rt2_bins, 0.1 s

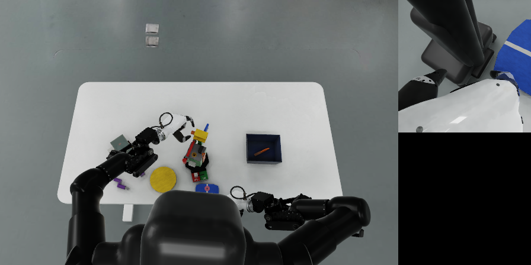R 164 -126 21, -49 41 -77, 83 50 -25, 62, tips -18 107 204, -16 188 217, -32 110 174, -53 115 167, -72 125 156. L 496 2 119, -12 -72 -68, 93 -32 17, 39, tips 30 111 190, 32 184 200, 39 126 149, 60 131 142, 82 135 135. Camera 15 -40 1221, 40 1 -92, -2 -100 -2

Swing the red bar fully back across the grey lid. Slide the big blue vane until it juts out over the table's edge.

0 129 127 134 126 127 130 60 128 128 128 128 128 128 128 128 128 128 128 128 128 128 128 128 128 128 128 128 128 140 128 128 128 128 128 128 128 128 128 128 128 128 128 128 128
